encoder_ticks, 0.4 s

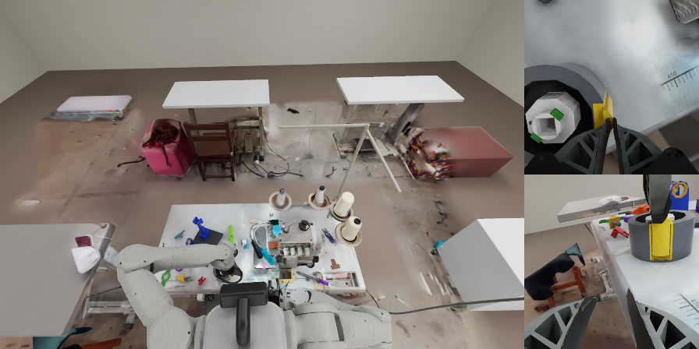R joints -88 -32 23 -106 32 -19 18, 194 22 34, 21 95 -25, 95 -26 -18, 31. L joints 2 -45 25 -122 -147 36 63, 285 108 72, 1 0 -100, -48 -88 0, 8. Camera -71 -56 1216, 66 -2 -75, -5 -100 -2
1044,1683,2315,842,2408,1830,2257,31,2074,1539,2331,663,376,2453,2762,8

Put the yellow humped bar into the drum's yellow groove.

1044,1683,2315,842,2408,1830,2257,30,2077,1538,2332,664,379,2450,2762,21
